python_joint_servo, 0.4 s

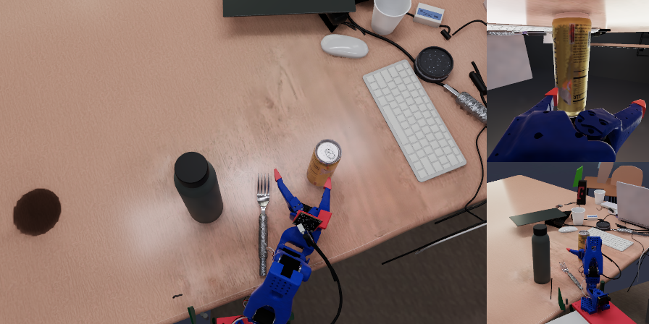R joints 24 31 46 -78 95, 278 -121 96, 91 -41 2, 41 91 0, 85. Camera 1 2 976, 34 2 -94, 1 -100 -2
arm.servo_j([0.427, 0.538, 0.795, -1.354, 1.652])
arm.gripper.move(0.085)

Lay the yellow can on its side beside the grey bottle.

arm.servo_j([0.448, 0.586, 0.746, -1.326, 1.654])
